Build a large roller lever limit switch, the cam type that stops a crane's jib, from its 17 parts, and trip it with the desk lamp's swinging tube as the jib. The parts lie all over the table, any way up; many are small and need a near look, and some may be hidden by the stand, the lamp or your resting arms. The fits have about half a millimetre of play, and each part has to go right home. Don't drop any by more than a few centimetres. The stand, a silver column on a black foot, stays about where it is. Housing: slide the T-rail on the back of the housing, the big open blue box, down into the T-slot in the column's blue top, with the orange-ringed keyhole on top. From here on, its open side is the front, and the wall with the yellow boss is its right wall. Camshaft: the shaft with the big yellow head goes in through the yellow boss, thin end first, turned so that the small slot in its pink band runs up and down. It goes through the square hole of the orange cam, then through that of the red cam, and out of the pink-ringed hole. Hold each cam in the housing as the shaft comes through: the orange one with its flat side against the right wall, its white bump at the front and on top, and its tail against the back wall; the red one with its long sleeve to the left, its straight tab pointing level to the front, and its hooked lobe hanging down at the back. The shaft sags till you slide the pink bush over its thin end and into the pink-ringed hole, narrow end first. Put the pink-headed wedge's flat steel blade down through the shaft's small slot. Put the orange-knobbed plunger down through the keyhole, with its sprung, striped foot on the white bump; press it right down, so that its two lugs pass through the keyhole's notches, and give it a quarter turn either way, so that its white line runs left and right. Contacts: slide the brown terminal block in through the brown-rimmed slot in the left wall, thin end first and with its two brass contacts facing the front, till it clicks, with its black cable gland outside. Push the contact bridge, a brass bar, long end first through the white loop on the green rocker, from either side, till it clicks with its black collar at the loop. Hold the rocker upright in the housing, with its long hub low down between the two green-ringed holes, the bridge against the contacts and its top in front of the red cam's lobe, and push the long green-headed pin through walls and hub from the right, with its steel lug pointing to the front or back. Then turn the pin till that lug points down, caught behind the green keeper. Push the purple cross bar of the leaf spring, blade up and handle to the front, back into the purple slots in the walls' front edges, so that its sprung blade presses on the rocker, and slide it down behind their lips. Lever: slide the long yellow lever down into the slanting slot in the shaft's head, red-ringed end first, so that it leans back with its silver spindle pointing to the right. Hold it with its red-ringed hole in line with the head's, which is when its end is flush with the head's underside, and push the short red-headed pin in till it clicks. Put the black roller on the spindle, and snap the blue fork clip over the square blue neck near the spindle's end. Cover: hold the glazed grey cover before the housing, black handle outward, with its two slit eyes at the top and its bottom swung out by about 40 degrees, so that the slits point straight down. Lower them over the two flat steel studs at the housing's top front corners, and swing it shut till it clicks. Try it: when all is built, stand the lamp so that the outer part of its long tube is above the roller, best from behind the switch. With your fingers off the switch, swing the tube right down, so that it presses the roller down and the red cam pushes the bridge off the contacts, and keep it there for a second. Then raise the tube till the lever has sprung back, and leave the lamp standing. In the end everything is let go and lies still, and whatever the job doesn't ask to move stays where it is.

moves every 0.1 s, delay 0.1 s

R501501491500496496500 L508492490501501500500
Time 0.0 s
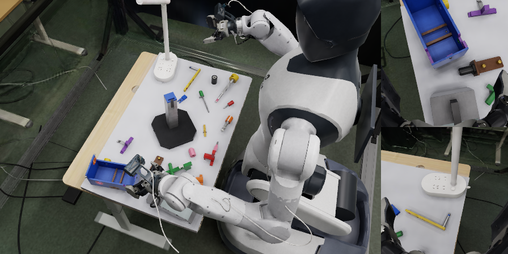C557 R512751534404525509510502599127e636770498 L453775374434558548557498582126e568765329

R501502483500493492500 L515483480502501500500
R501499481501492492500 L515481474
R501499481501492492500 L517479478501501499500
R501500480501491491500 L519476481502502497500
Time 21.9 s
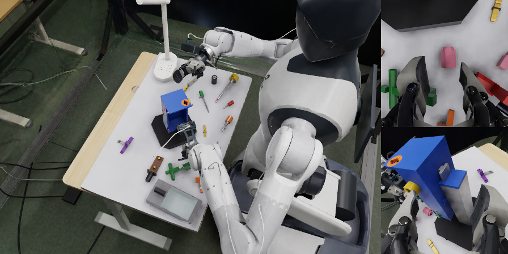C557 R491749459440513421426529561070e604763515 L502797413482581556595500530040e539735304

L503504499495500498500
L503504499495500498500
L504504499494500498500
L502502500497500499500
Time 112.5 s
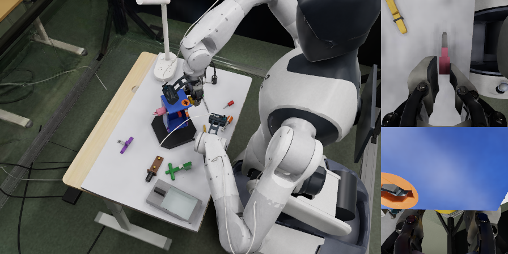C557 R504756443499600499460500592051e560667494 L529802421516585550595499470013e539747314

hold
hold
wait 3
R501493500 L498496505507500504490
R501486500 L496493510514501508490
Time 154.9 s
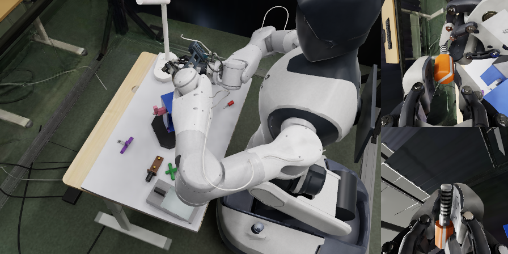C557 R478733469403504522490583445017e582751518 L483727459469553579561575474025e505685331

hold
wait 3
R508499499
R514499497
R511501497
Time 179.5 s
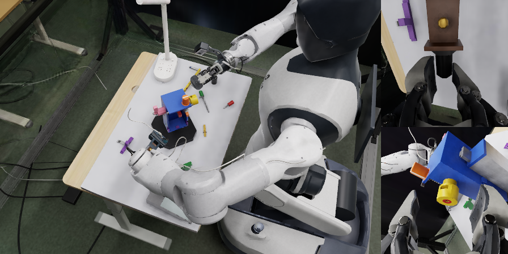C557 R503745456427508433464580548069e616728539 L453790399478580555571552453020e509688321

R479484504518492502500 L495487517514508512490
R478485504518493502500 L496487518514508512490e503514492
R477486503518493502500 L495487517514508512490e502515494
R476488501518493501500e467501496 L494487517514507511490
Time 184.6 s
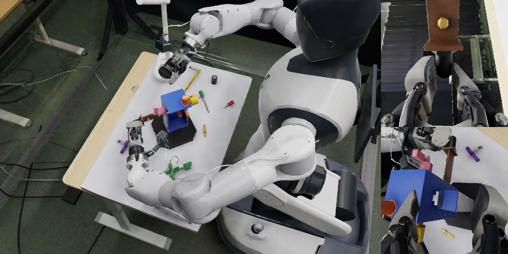C557 R477740454442552437452540578069e581723532 L448768427485500599501600500020e506717331

L504499501
L503499502
L503500502e503505496
L503500502e504506495
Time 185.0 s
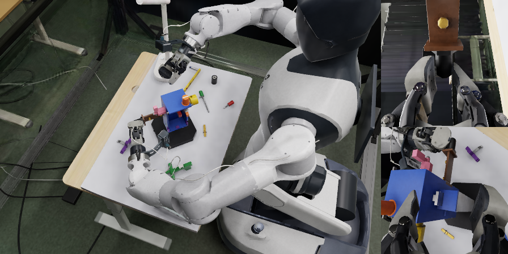C557 R477740454442552437452540578069e581723532 L449768428485501599501600500020e507716330

L503499501
L502499501
hold
hold
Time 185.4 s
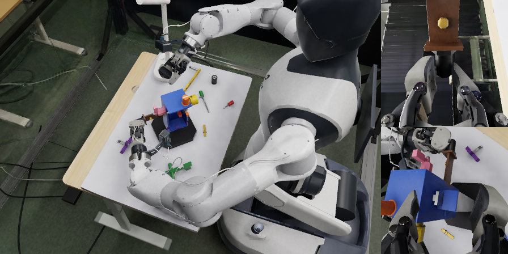C557 R477740454442552437452540578069e581723532 L450768428485500599501600500020e507718329

hold
L504500502501500500506
L508500503
L510500504
L510500504
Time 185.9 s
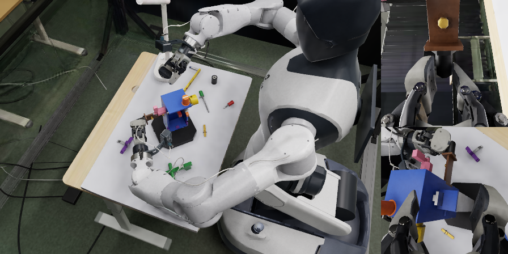C557 R477740454442552437452540578069e581723532 L451768429485500599501600501020e508718328

L510500505
L510500505
L510500504e505505493
L510500504e505506492
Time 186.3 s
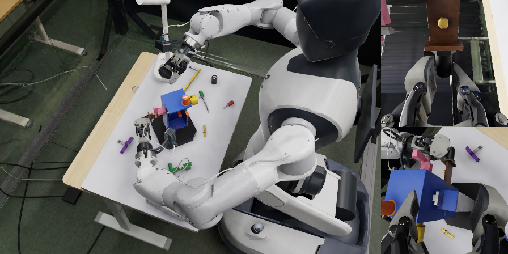C557 R477740454442552437452540578069e581723532 L455768431485500599501600500020e508717327

L509499504
L510499505
L510500504
L510500504
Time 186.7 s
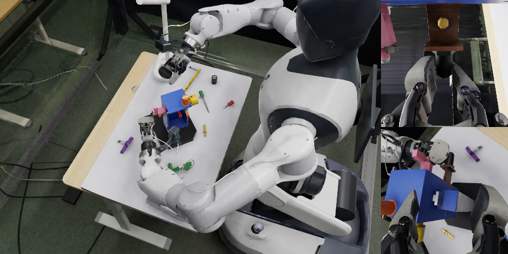C557 R477740454442552437452540578069e581723532 L459768432485500599501600501020e509718325

L510500504
L510499504
L510500504e504505495
L509500504e505506495
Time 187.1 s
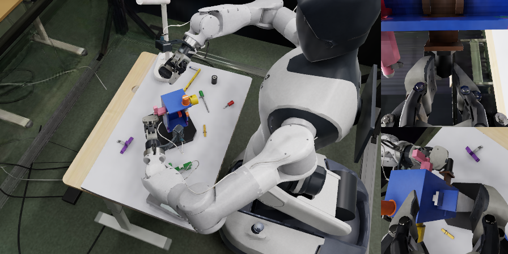C557 R477740454442552437452540578069e581723532 L462768434485500599501600500020e510718324

L506499503
L504499502
L503500501
L503500501
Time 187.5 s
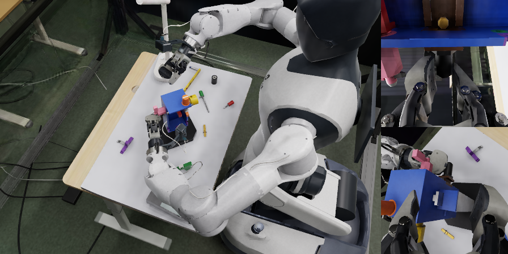C557 R477740454442552437452540578069e581723532 L465768435485500599501600501020e511719323

L504500502
L504500502
L504500502
L504500502e504505497
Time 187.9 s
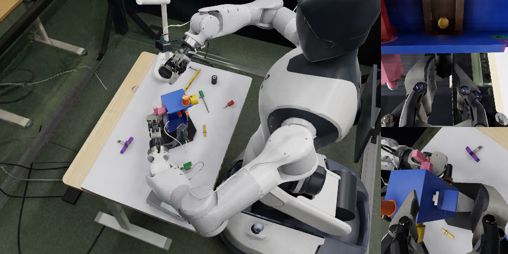C557 R477740454442552437452540578069e581723532 L466768435485500599501600501020e511719322

L504500502e504506497
L504499501
L503500501
L503500501
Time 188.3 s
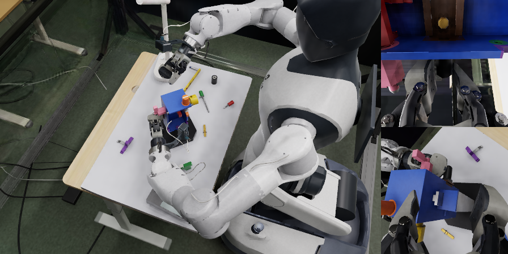C557 R477740454442552437452540578069e581723532 L467768436485500599501600501020e512720322

L503500501
L502500501
L502500502
L502500502
L502500501
L502500501
L502500502
L502500502
L502500501
L502500501
L502500502
L502500502
L501500501500501501490
L500500500
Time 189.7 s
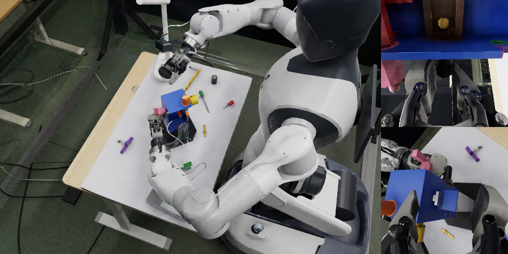C557 R477740454442552437452540578069e581723532 L467768435485500599501600500020e512720321

L500500500500501500514
L501500501500500500512
L500500501500500500510
hold
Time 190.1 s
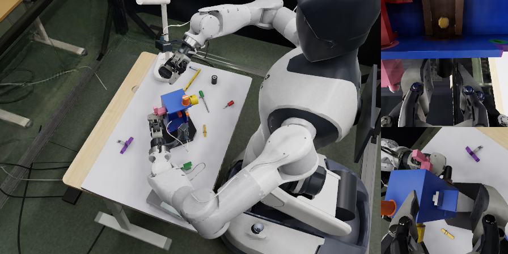C557 R477740454442552437452540578069e581723532 L467768435485500599500600500030e512720322

hold
hold
hold
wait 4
R515497504502498500460
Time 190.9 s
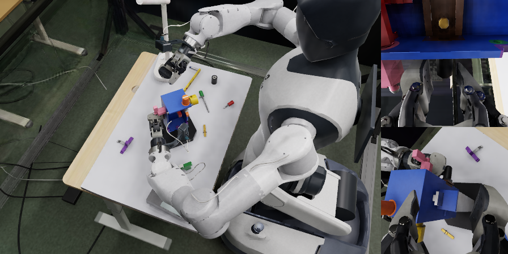C557 R477740454442552437452540578069e582722533 L467768436486500599500600500031e512720322

R529495508504495500460
R535491510505494501468
R523493507503496501487
R524495505503495501500
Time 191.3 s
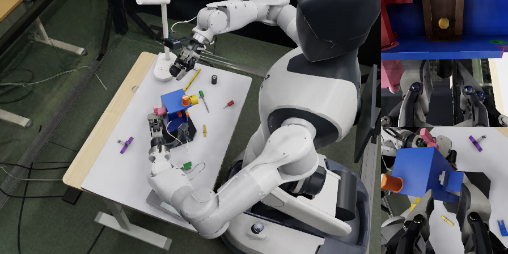C557 R487739457446555436447537577028e588721536 L467768436486500599500600500031e512720322

R532498506505493500500
R537497507506493501500
R524497505504495501500
R524501502504494501500e514503503
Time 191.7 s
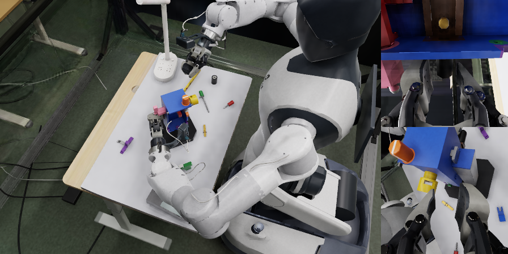C557 R500738459452560435440531574026e597719539 L467768436486500599500600500031e512720322

R531505501506492501500e516503503
R537507500507490500500
R524504500505494500500
R522507498505494501500
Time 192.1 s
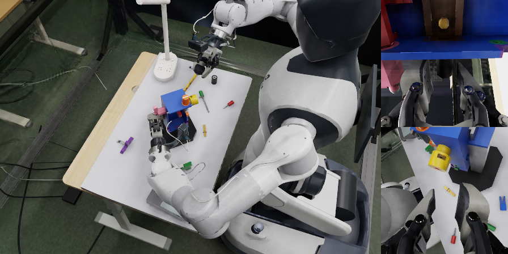C557 R511740459459564435433526569026e602719540 L467768436486500599500600500031e512720322

R529511497507491501500
R533514495508489500500
R531519493509489500500
R529522491509488500500
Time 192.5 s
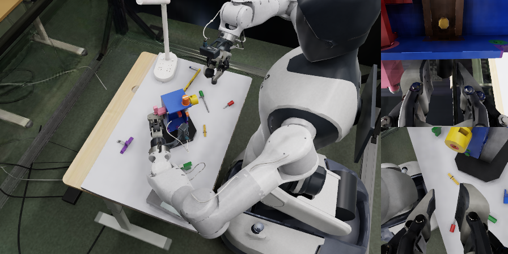C557 R522744458466570437424519562026e606718540 L467768436486500599501600500031e512720322

R525520491507489499500
R522522490508489500500
R521527488509488500500
R519523488507489499500
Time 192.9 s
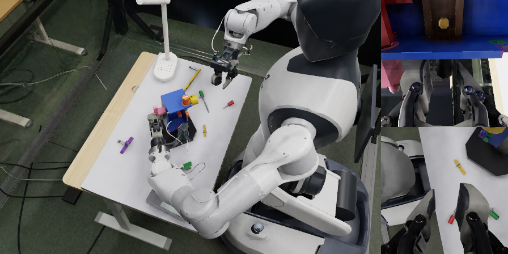C557 R531753454475577442415511551026e606719540 L467768436486500599501600500031e512720322

R514525488507489499500
R511531487509487500500
R511526488507489499500
R506527489507490499500
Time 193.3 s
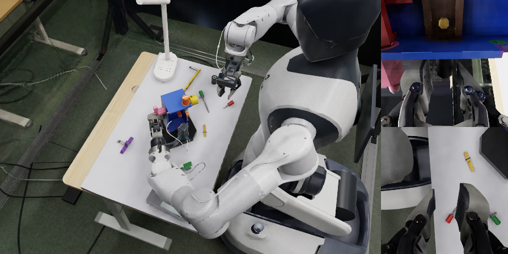C557 R536764450484584448408506538026e599722539 L467768436486500599501600500031e512720322

R501532489509488500500
R502528490507490499500
R497528492506490499500
R491532494508489500500
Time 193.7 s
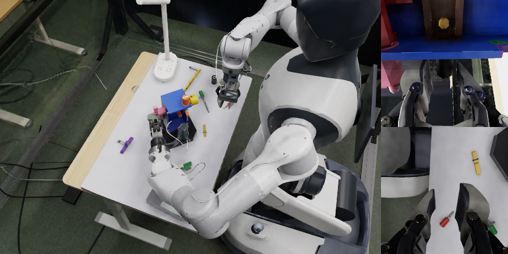C557 R536775446491589456403502524026e590726535 L467768436486500599501600500031e512720322

R491531494508490499500
R486528496507491499500
R480528499507491500500e472497486
R479528500507491499500e473494486
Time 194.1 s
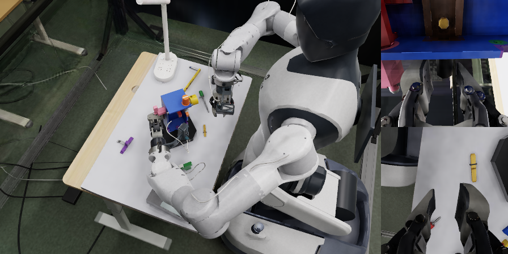C557 R531786445496593465400500510026e580729530 L467768436486500599501600500031e512720322

R486518502505494499500
R486513502503497500500
R484512502502497501500
R485511502502497500500e487493493
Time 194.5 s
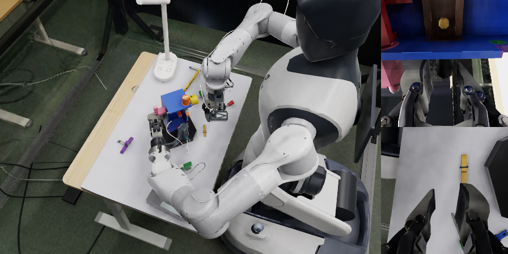C557 R523794445499596471400499501026e572728525 L467768436486500599501600500031e512720322

R489510502502498499500e488491494
R490507504503498500500
R492506502
R493504501501499500500
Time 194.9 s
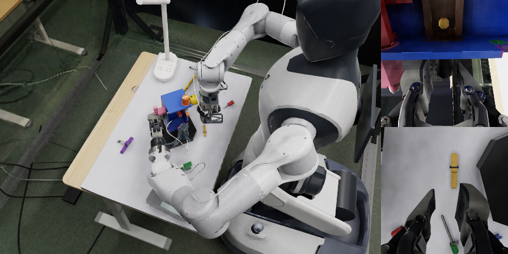C557 R520797446500596473400500498026e569726523 L467768436486500599501600500031e512720322

R493504501
R494505501501498500500
R494505501e493493496
R497504500e495492498
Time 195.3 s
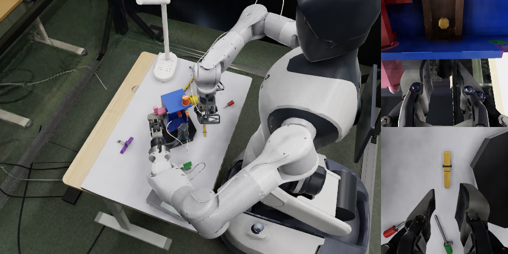C557 R517799446501597474400500496026e567726521 L467768436486500599501600500031e512720322

R497501502
hold
hold
hold
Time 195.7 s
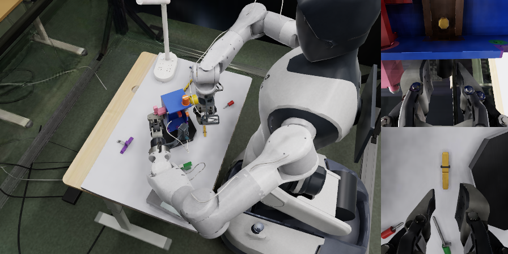C557 R517799446501597474400500496026e566725521 L467768436486500599501600500031e512720322

hold
R501509498501500500500
R501518495502499501500
R503522494
R503521494
R502516496
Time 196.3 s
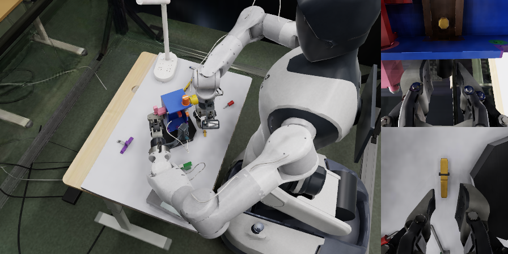C557 R516805445500597476400499495026e565727519 L467768436486500599501600500031e512720322

R502513496
R501509498
R502506499
R501503499
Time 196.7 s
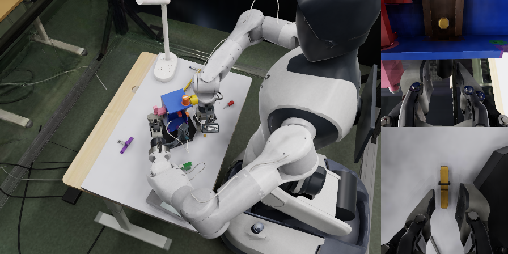C557 R517809444500597476400499495026e565730518 L467768436486500599501600500031e512720322

R501502499
R501501499500500500474
R501501500500500499474
R501501500500500499485
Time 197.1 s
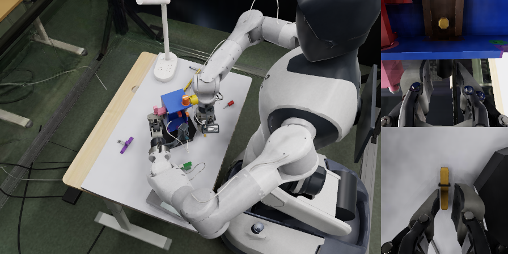C557 R517810444500597476400499495009e565730518 L467768436486500599501600500031e512720322

R501501500500500500492
R501501500500500500492
R501501500500500500492
R502497500
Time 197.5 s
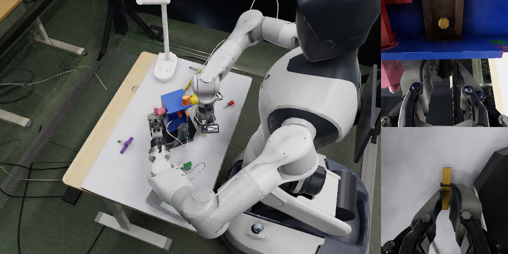C557 R516810444500597476400499495009e565730518 L467768436486500599501600500031e512720322

R502493500
R500483500
R499475500
R498481500
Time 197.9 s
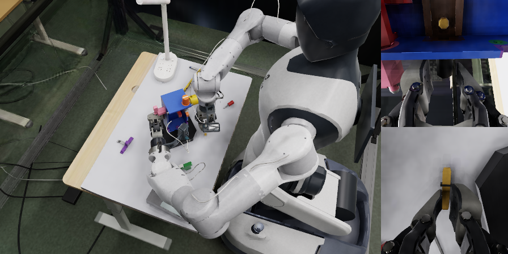C557 R518805443501597476400500495009e564728518 L467768436486500599501600500031e512720322

R498492501
hold
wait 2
R510501511500502500492
R521502521500503500492
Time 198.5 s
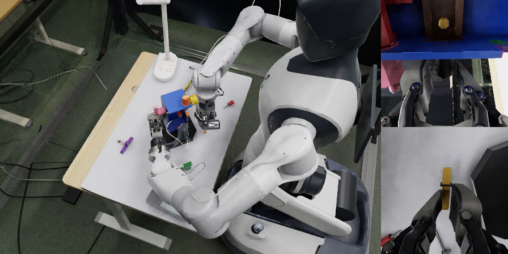C557 R518803444500597476400499495009e565726520 L467768436486500599501600500031e512720322

R525503524500503499492
R519503515
R515503513499501500492
R515503512499502500492
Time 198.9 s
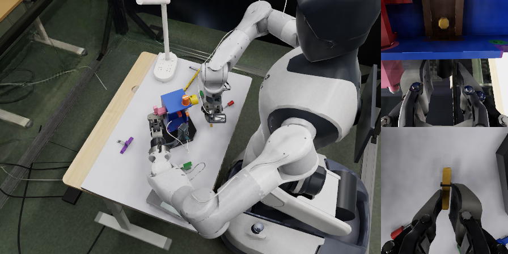C557 R525803452500597476400499499009e573726526 L467768436486500599501600500031e512720322

R516503512
R512502509
R510502507
R508502506500501499492
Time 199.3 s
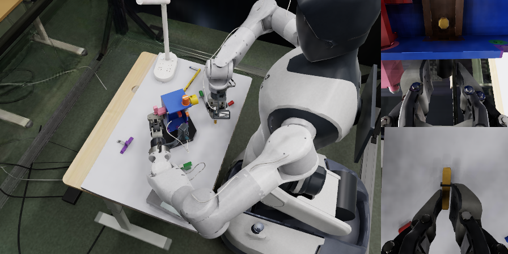C557 R529804457499597476400499501009e579726530 L467768436486500599501600500031e512720322

R508502505
R507502505
R507502505
R507502505500501500492
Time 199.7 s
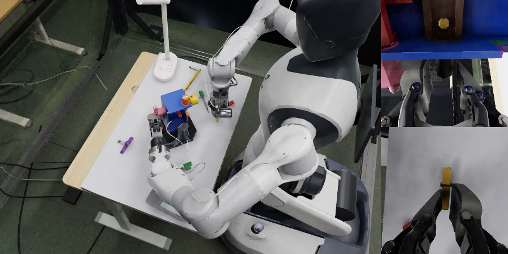C557 R532804459499597476400500502009e582725532 L467768436486500599501600500031e512720322

R505501503
R503501500
R502501499
R502501499
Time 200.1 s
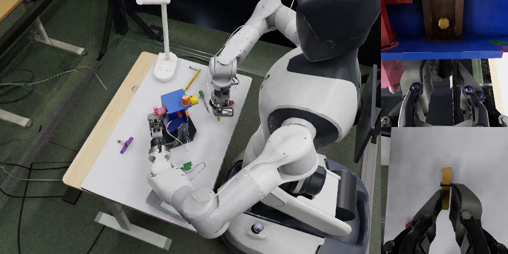C557 R533804460499597476400500502009e584725533 L467768436486500599501600500031e512720322

hold
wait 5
R500504500
R500508500
R500509500
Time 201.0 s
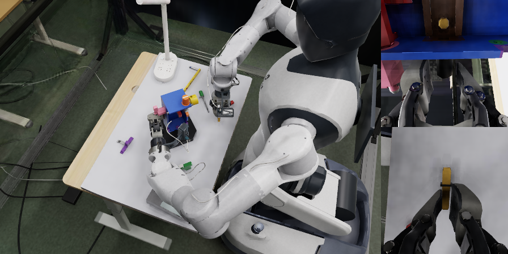C557 R533805460499597476400500502009e584726533 L467768436486500599501600500031e512720322

R500508500
R500508500
R500508500
R500506499
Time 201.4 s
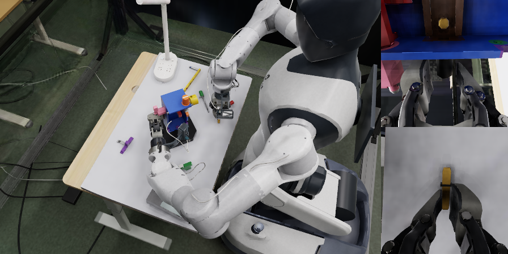C557 R533808460499597476400500502009e584727532 L467768436486500599501600500031e512720322

R500503499
hold
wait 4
R500500500500499500514
R500500500500499500514
